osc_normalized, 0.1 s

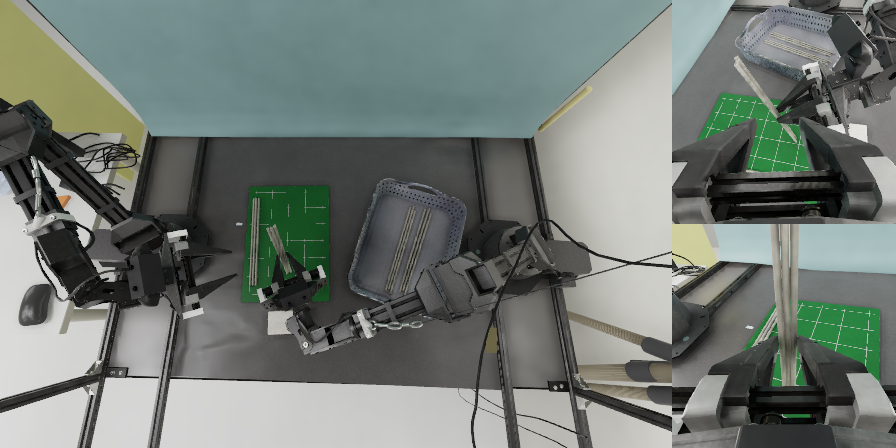R -35 125 129, 89 40 -22, 39 -91 -10, 18. L -70 205 258, 31 -83 -47, -95 -29 -13, 39. Camera -141 -5 809, 27 1 -96, 2 -100 0

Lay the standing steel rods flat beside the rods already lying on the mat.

[0.026, 0.019, -0.018, 0.001, 0.113, 0.001, 0.65, -0.001, -0.005, -0.004, 0.000, 0.000, 0.000, -0.24]
